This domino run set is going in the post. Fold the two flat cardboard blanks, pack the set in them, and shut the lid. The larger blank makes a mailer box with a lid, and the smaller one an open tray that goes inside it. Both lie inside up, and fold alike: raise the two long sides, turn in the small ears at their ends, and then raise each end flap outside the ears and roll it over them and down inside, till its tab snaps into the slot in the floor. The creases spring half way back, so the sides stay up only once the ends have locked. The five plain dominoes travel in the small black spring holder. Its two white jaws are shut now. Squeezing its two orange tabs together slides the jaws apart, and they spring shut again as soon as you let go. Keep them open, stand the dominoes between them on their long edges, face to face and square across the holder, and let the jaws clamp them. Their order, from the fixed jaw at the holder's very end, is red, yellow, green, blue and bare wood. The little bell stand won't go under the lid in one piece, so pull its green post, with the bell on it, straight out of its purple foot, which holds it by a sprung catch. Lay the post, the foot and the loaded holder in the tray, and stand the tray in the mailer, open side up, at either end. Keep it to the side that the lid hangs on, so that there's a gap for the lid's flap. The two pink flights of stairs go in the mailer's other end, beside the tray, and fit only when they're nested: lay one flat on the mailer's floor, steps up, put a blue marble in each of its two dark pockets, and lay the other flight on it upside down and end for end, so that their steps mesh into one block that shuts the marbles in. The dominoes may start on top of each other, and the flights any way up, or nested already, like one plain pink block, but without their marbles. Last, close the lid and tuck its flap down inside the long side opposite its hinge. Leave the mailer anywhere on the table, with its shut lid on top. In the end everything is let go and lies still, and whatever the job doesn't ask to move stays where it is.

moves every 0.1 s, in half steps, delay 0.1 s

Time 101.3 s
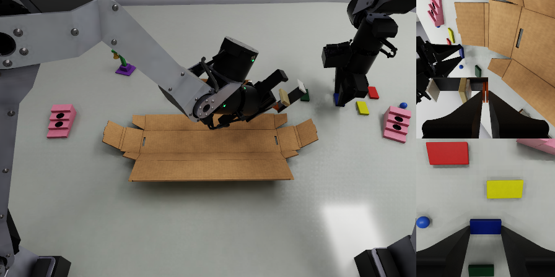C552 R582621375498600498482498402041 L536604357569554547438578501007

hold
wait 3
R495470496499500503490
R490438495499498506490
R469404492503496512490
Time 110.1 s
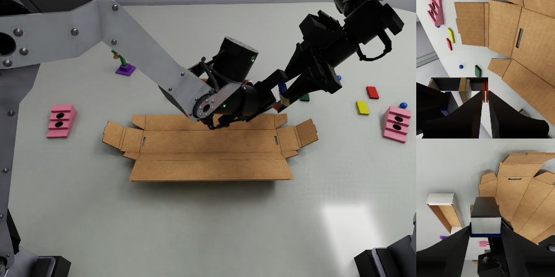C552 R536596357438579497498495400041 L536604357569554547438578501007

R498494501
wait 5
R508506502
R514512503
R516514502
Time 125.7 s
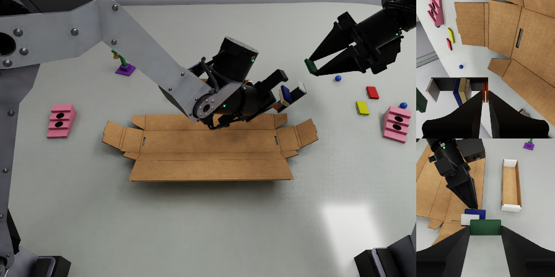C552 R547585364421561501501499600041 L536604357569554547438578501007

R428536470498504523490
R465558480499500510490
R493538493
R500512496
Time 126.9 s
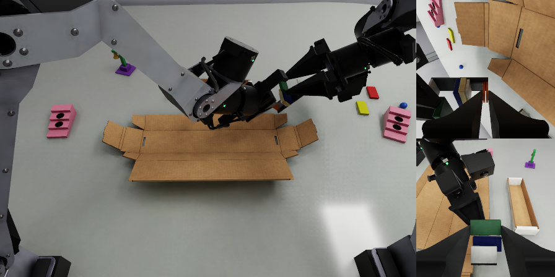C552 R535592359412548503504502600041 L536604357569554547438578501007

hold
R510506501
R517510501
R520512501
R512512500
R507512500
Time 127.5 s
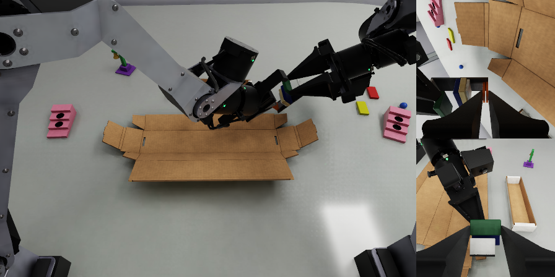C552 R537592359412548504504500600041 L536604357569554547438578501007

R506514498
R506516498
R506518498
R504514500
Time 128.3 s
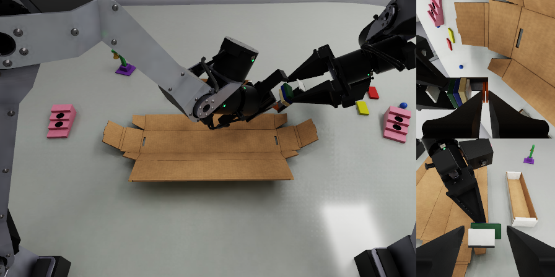C552 R538595359412548503504501600059 L536604357569554547438578501007

R502504499
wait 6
R528486499500500500505
R557470499500500500505
R566470507512494497500
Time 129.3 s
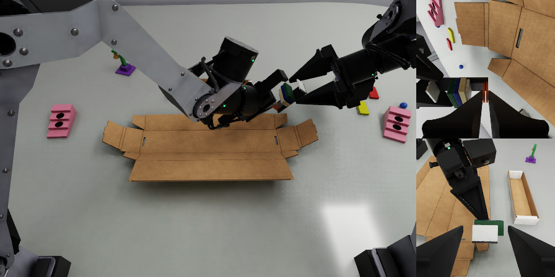C552 R542594358413549503503501600063 L536604357569554547438578501007

R558478508525484491500
R544490510540470484500
R535498511549460480500
R534504512554456480500
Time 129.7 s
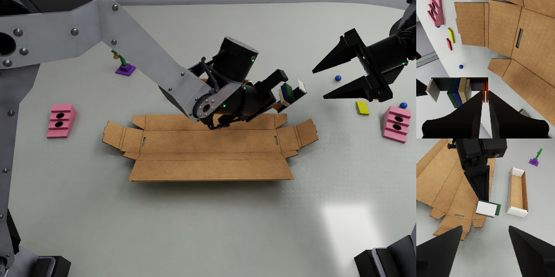C552 R553591359417556500486479597064 L536604357569554547438578501007

R534506512554454480500
R534510512552452481500
R531510511549450480500
R533512510546450480500
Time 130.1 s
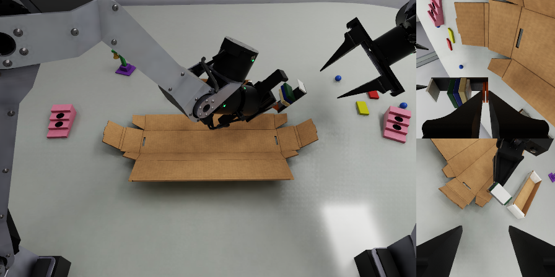C552 R560594360427568497450450570064 L536604357569554547438578501007

R533512510545448481500
R533514510543444482500
R532516513543444482500
R532518513540442481500
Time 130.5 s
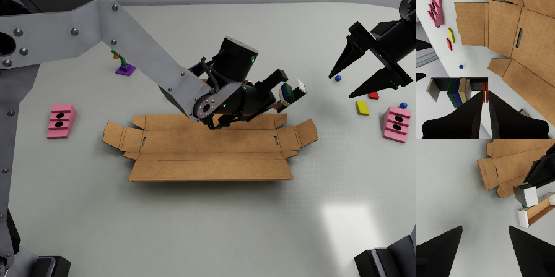C552 R567598360439579494422443526064 L536604357569554547438578501007

R532518513539440479500
R532518513536440479500
R531518511535438480500
R531520511530436480500
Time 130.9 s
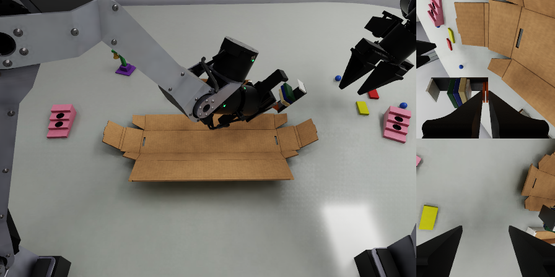C552 R576602362455589493414455474064 L536604357569554547438578501007

R531520511527434480500
R530522509524434478500
R529524508521434477500
R529528508518432476500
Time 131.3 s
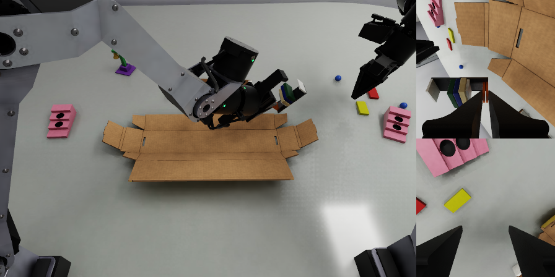C552 R585607364473596493433477429064 L536604357569554547438578501007

R531528508516432477500
R531530508514432477500
R531532508511432476500
R514520503506462487500
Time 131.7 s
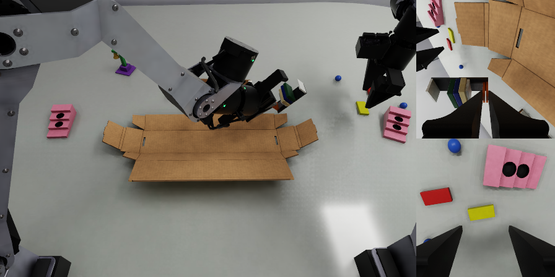C552 R593613366494600496475495403064 L536604357569554547438578501007

R500508500502492496500
hold
hold
hold
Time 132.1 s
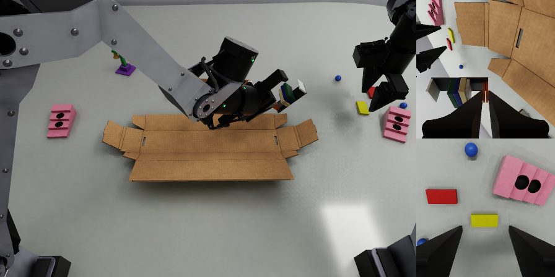C552 R595615367498600497485497401064 L536604357569554547438578501007

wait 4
R500512500
R500522500
R499524498
R500522496
R500520496
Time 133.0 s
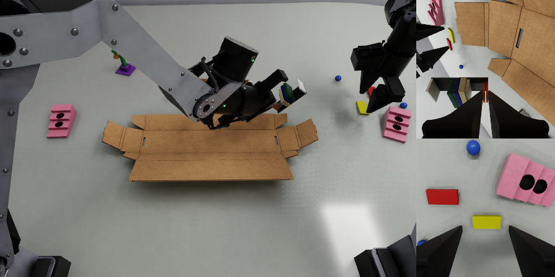C552 R595617367498600499485499401064 L536604357569554547438578501007

R501518497
R499520498
R499516498
R501512497
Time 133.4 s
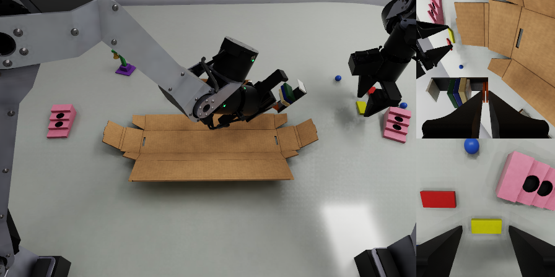C552 R594620367498600499485498401064 L536604357569554547438578501007

R501510497
R499506498500500500468
R501504497497500499468
R502502499497500499482
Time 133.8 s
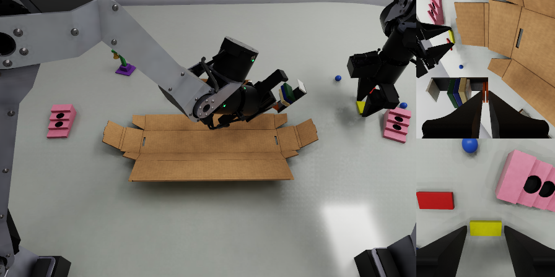C552 R594621367498600499485498401046 L536604357569554547438578501007

R500504500498500501492
R499504498498500501492
R501504497498500501492
hold
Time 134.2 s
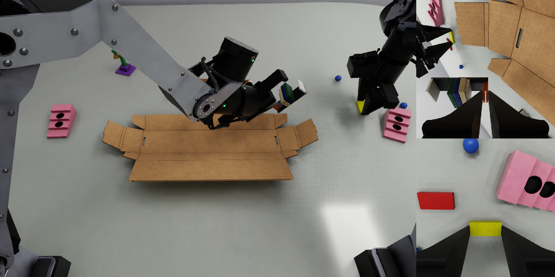C552 R595621367499600499485498401041 L536604357569554547438578501007

hold
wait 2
R492470498501498502490
R483438496500498504490
R456408495505498516490
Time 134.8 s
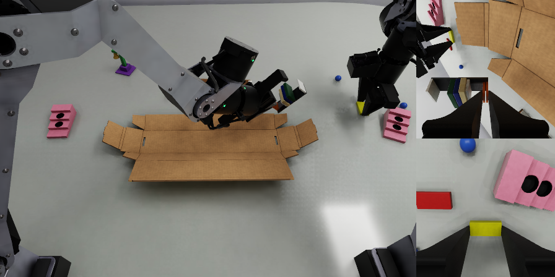C552 R594620366497600496485495401041 L536604357569554547438578501007

R433392500512496523490
R419398493512496526490
R412408490510496527490
R406416487508494531490
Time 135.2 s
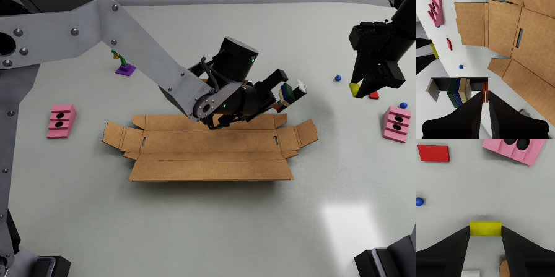C552 R579603364481598500488497401041 L536604357569554547438578501007

R402422485507494533490
R397434483506494534490
R392442480504492536490
R388464477501490538490
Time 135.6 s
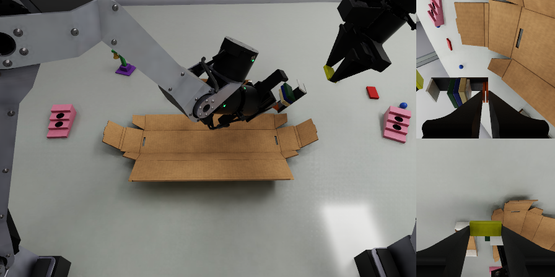C552 R558589361457590502492498400041 L536604357569554547438578501007

R387484476499490539490
R423524483500494526490
R459556488500496512490
R486542493
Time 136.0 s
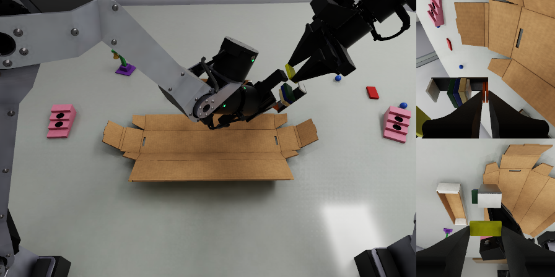C552 R538589358438579499499498400041 L536604357569554547438578501007

R496516493
R497496499
R497490502
R497490502
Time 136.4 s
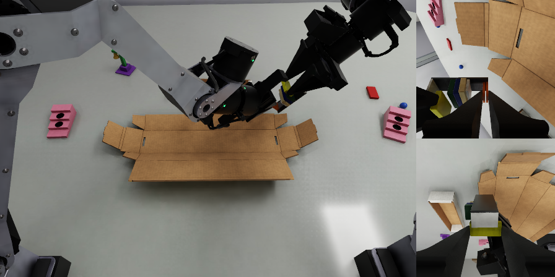C552 R538594357438578497499495400041 L536604357569554547438578501007

R498492501
R499494503
hold
hold
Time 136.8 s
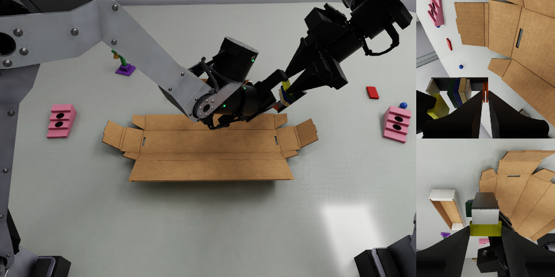C552 R537593357438578498499496400041 L536604357569554547438578501007

hold
R507504500
R514510500
R517512501
R513508501
R509512499
R508516497
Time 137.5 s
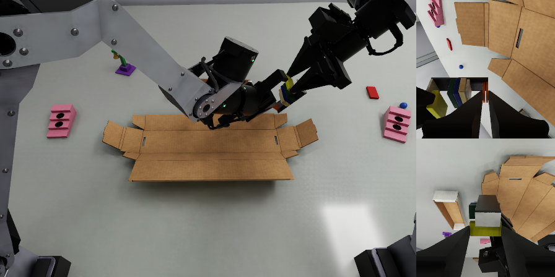C552 R539594358437578499499497400041 L536604357569554547438578501007

R509520499
R508520497
R506514498498500501520
R505508497498500501520
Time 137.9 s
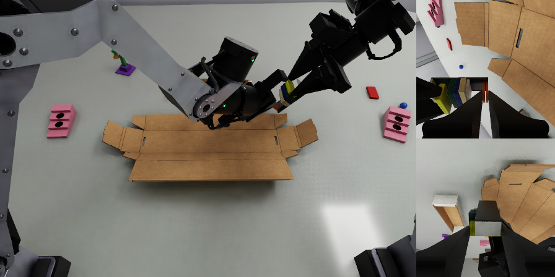C552 R540596358437578499499497400044 L536604357569554547438578501007

R503504498500500500513
R503504498
R502504499
R502504499
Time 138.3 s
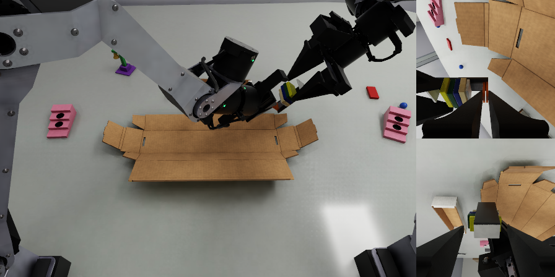C552 R541597357437578498498497400059 L536604357569554547438578501007

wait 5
R522476500500500500505
R540450500500500500505
R559456514500504493500
R565470527502504484500
R558486524501504483500
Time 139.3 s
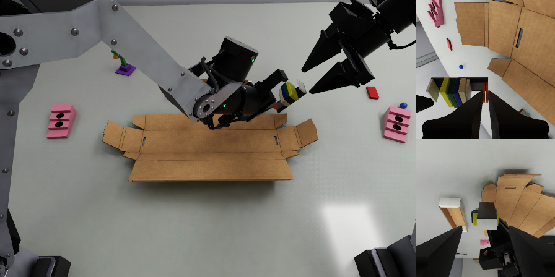C552 R549591358440580499498497400064 L536604357569554547438578501007

R558500527500504481500
R562512526500504478500
R567516530500506478500
R541510519500504488500
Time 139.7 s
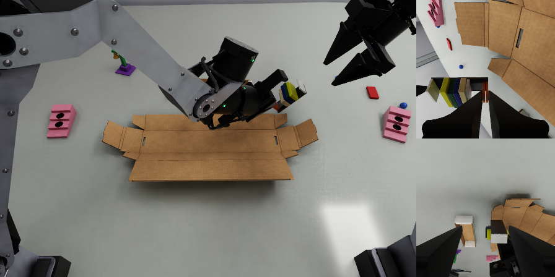C552 R563592363452588501495498400064 L536604357569554547438578501007

R539514520499504487500
R553520523497504481500
R563526528499504479500
R542516518500502488500
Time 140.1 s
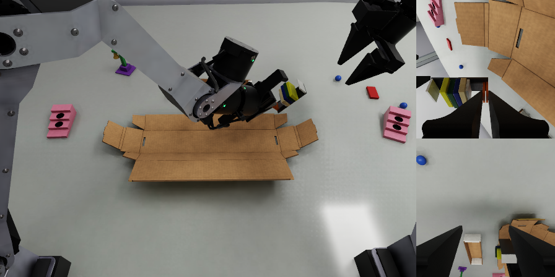C552 R573595368463593502492498400064 L536604357569554547438578501007

R541518519499504487500
R551524524498504482500
R562532529497506481500
R539522520499504487500
